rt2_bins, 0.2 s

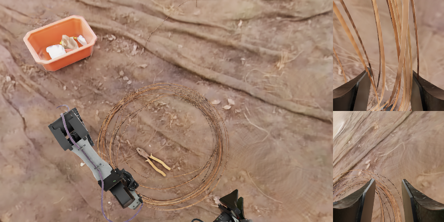R 443 -299 260, 97 22 -2, 17 -81 -57, 36. L 74 5 90, 16 -6 -98, -95 -28 -14, 48. Camera 161 -242 1381, 18 32 -93, 87 -50 0

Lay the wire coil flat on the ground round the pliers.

0 128 128 128 128 128 128 152 113 123 115 130 125 127 242
